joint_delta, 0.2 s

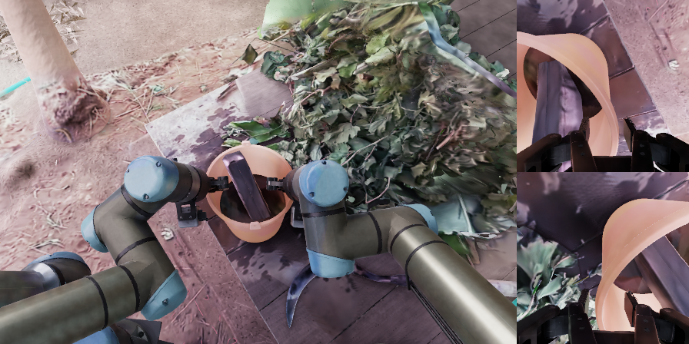R joints 105 -98 136 -154 -91 13, 403 -59 150, 41 11 -91, -8 99 9, 45. L joints 40 -110 144 -149 -80 -56, 379 133 151, 39 -19 -90, -10 96 -25, 45. Camera 12 14 949, 47 1 -88, 8 -100 3

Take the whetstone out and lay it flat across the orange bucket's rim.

R500497499504500500501 L499495499505503499501
